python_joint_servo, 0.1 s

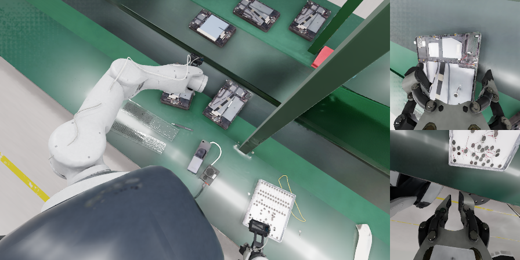R joints 54 -56 -92 -131 23 12 11, 271 -272 122, 13 11 -98, 64 -77 0, 17. L joints 23 -45 4 -55 -16 52 -26, 477 528 17, 18 51 -84, 63 -72 -29, 121. Camera 199 14 1029, 14 24 -96, 85 -52 0
right.servo_j([0.945, -0.977, -1.606, -2.285, 0.394, 0.204, 0.186])
right.gripper.move(0.017)
left.servo_j([0.409, -0.784, 0.062, -0.968, -0.272, 0.899, -0.460])
left.gripper.move(0.121)

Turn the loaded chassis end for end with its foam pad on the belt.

left.servo_j([0.418, -0.756, 0.058, -0.987, -0.276, 0.893, -0.452])
